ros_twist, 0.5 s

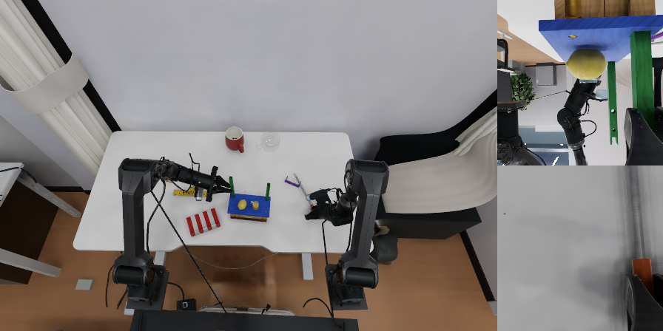R 310 -285 14, 47 19 -86, 38 -93 0, 11. L 342 70 142, -8 -91 -41, 100 -10 1, 11. Camera -135 -16 1090, 52 1 -85, 1 -100 -1

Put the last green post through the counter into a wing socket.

right_twist: {linear: {x: 0.000, y: 0.000, z: 0.000}, angular: {x: 0.00, y: 0.00, z: 0.00}}
right_gripper: {position: 0.000}
left_twist: {linear: {x: 0.000, y: 0.001, z: -0.006}, angular: {x: 0.01, y: 0.01, z: -0.01}}
left_gripper: {position: 0.009}
